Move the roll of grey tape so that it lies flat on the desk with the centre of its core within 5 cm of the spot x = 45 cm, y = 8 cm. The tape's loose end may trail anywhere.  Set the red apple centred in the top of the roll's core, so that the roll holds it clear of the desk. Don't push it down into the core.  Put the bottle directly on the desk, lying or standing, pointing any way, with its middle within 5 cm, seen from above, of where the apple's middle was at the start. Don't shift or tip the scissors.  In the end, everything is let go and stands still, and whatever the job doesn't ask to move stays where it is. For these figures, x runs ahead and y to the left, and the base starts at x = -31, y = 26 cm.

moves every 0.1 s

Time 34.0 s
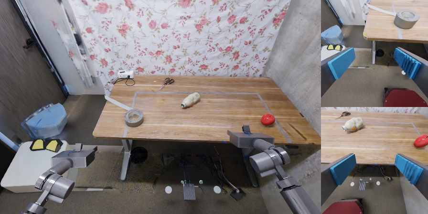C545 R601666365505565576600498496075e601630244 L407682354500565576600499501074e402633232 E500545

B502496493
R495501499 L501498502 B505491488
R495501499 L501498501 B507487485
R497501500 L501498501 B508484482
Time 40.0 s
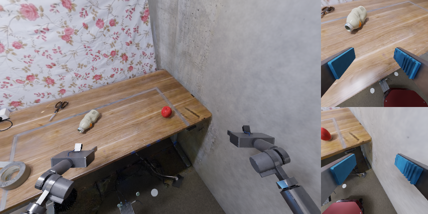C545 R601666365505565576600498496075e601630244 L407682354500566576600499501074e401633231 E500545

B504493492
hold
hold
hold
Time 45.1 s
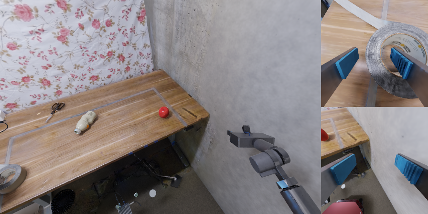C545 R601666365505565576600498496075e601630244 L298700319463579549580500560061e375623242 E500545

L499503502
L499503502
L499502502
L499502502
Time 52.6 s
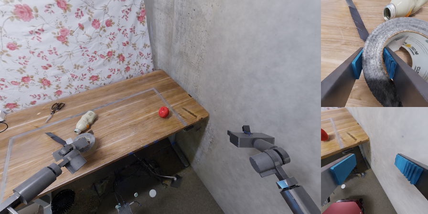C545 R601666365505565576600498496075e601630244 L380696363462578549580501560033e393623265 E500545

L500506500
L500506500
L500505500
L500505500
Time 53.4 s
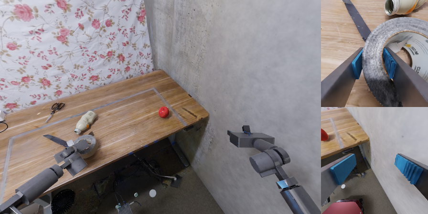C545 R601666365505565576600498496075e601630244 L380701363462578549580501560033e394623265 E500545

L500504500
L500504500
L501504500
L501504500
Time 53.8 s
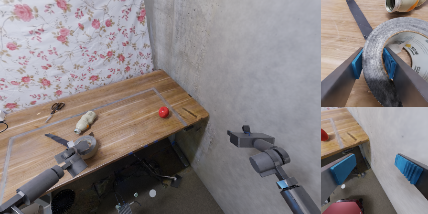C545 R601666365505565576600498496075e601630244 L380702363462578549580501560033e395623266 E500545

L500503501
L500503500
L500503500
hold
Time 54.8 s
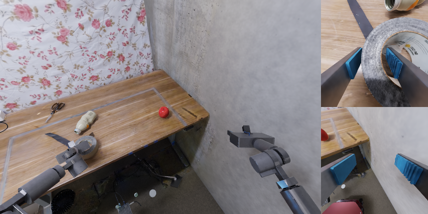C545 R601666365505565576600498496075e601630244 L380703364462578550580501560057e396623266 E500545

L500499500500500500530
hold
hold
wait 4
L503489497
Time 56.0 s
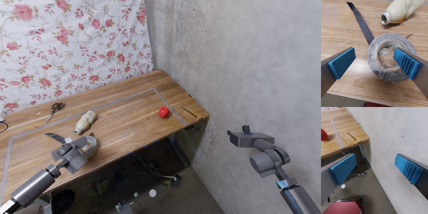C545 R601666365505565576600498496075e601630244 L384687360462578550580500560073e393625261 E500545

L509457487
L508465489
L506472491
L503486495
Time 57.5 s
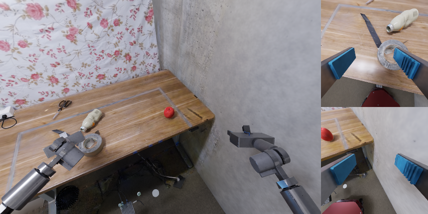C545 R601666365505565576600498496075e601630244 L387673356462578550580500561073e392625260 E500545

B502506520
B502506519
B501506519
B501506519
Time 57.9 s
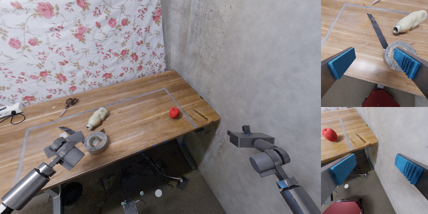C545 R601666365505565576600498496075e601630244 L387673356462578550580500561073e392625260 E500545

B501506520
B502506520
B502506520
B502506520
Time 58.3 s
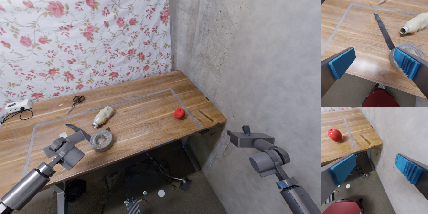C545 R601666365505565576600498496075e601630244 L387673356462578550580500561073e392625260 E500545

B502506520
B501505520
B501505519
B501506519
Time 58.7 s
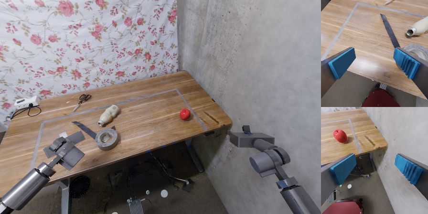C545 R601666365505565576600498496075e601630244 L387673356462578550580500561073e392625260 E500545

B502506519
B502506520
B502506520
B502506520
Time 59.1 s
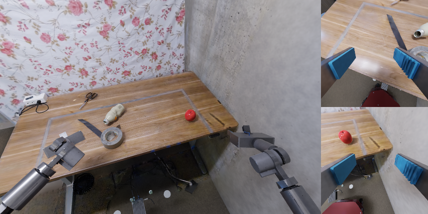C545 R601666365505565576600498496075e601630244 L387673356462578550580500561073e392625260 E500545

B502506520
B501506520
B501506520
B501506520
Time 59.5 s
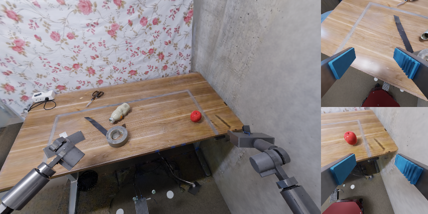C545 R601666365505565576600498496075e601630244 L387673356462578550580500561073e392625260 E500545

B502506519
B502506519
B502505520
B502505520
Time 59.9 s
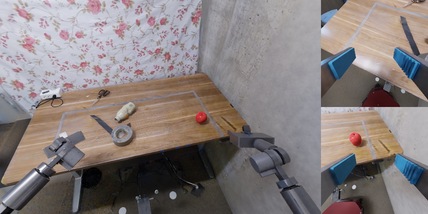C545 R601666365505565576600498496075e601630244 L387673356462578550580500561073e392625260 E500545

B502505520
B502506520
B502506520
B501506520
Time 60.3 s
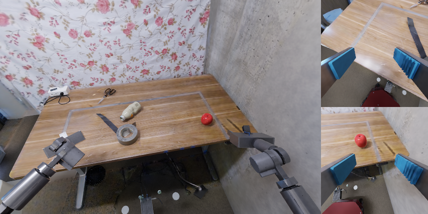C545 R601666365505565576600498496075e601630244 L387673356462578550580500561073e392625260 E500545

B501506519
B501506519
B502506520
B502506520
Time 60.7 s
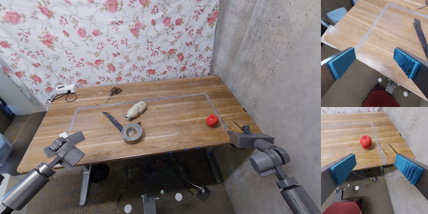C545 R601666365505565576600498496075e601630244 L387673356462578550580500561073e392625260 E500545

B502506520
B502506520
B502506520
B502505520
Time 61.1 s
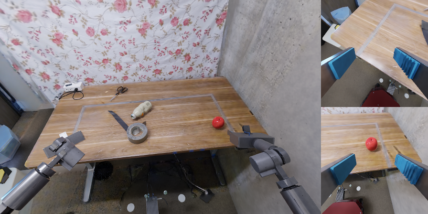C545 R601666365505565576600498496075e601630244 L387673356462578550580500561073e392625260 E500545

B502505519
B502505519
B502506520
B502506520
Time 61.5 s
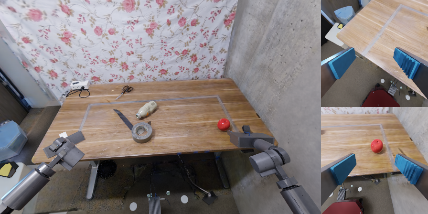C545 R601666365505565576600498496075e601630244 L387673356462578550580500561073e392625260 E500545

B502506520
B501506520
B501506520
B502506520
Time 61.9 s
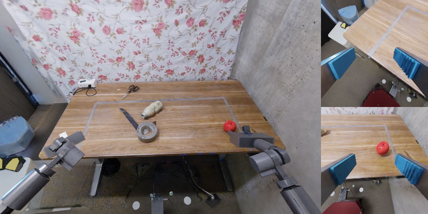C545 R601666365505565576600498496075e601630244 L387673356462578550580500561073e392625260 E500545

B502506520
B502505519
B502505519
B502505519
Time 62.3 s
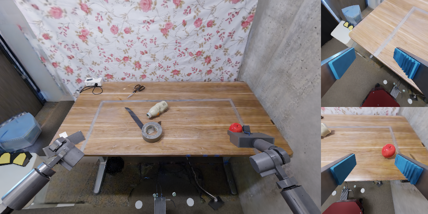C545 R601666365505565576600498496075e601630244 L387673356462578550580500561073e392625260 E500545

B502506520
B502506520
B502506520
B502506520
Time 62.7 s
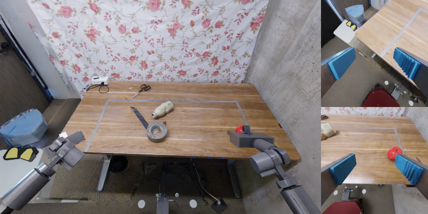C545 R601666365505565576600498496075e601630244 L387673356462578550580500561073e392625260 E500545

B502505520
B502505520
B502505519
B502506519
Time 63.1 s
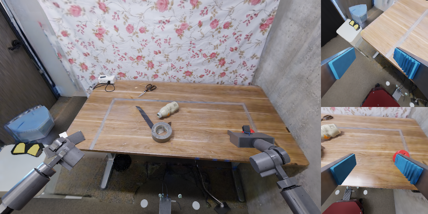C545 R601666365505565576600498496075e601630244 L387673356462578550580500561073e392625260 E500545

B502506520
B502506520
B501506520
B501505520
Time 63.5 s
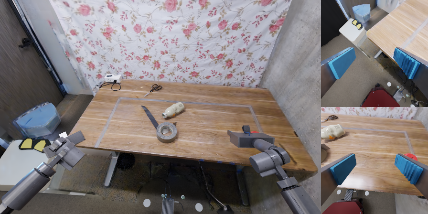C545 R601666365505565576600498496075e601630244 L387673356462578550580500561073e392625260 E500545

B502505520
B502505520
B502506520
B502506520
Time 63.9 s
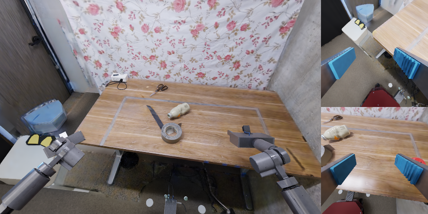C545 R601666365505565576600498496075e601630244 L387673356462578550580500561073e392625260 E500545

B502506519
B502506519
B502505519
B501504514
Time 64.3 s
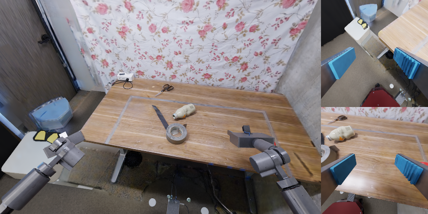C545 R601666365505565576600498496075e601630244 L387673356462578550580500561073e392625260 E500545

B501502508
hold
hold
hold
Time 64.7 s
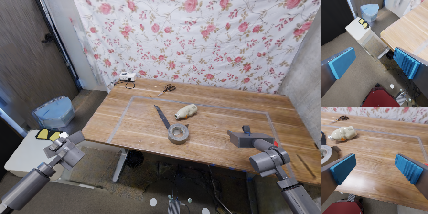C545 R601666365505565576600498496075e601630244 L387673356462578550580500561073e392625260 E497545

hold
E310516
E310516
E352507
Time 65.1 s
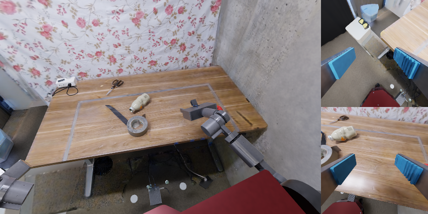C548 R524665396468565569590498543075e582629290 L340672287443578526542500591073e390624205 E476548

E422501
E479500
hold
hold
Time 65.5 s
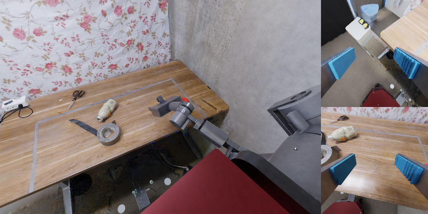C548 R495665398457565563581498558075e570628303 L332672259439578516526500597073e395624186 E462548

R510505508499503500500e502499502
R536518529498510499500e507498508
R568532549497518498500e513496515
R593537559496523498500e517494519
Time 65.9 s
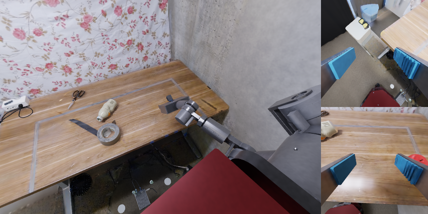C548 R515675411470568567591498542075e574627306 L332672259439578516526500597073e395624187 E462548

R600534555496524499500e517493519
R588526541497521500500e515493516
R557515524498513500500e510495510
R523505509500505500500e504498504
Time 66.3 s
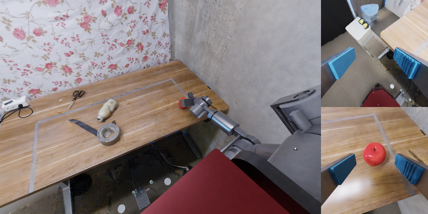C548 R546684425488571570598500518075e579625312 L332672259439578516526500597073e395624186 E462548

R504500502
hold
hold
hold
R499506501
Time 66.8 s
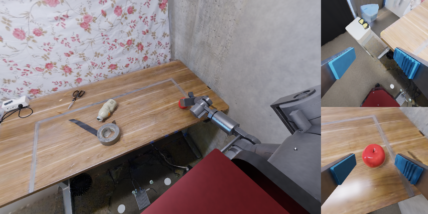C548 R546685426488570570598500518075e579625312 L332672259439578516526500597073e395624187 E462548

R498511502
R497512502
R497509502
R498508503
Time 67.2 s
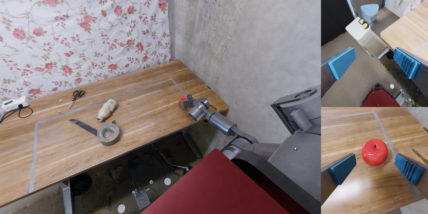C548 R545690426488571570598499518075e577625313 L332672259439578516526500597073e395624186 E462548

R498507505
R498506505e498496508
R499505505e499496508
R499504504
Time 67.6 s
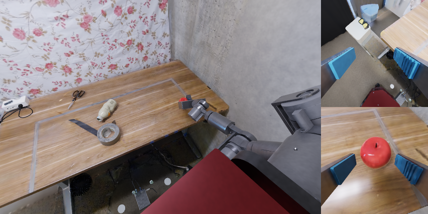C548 R545692428488571570598500518075e576624315 L332672259439578516526500597073e395624186 E462548

R499504504
R499504504
R499503503
R499503503
